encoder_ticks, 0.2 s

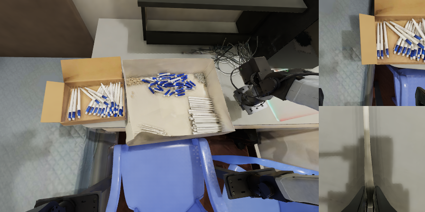R joints 6 97 59 -47 22 77, 306 -365 41, 12 -36 -92, -95 -30 0, 10. L joints 14 78 98 -84 6 12, 277 384 296, 45 0 -89, 2 -100 1, 98. Camera 153 35 530, 33 -8 -94, -11 -99 5
2112,3152,2715,1517,2298,2925,10,2205,2938,3165,1094,2117,2180,98

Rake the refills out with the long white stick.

2055,3044,2624,1590,2253,2700,0,2205,2938,3165,1094,2117,2180,98
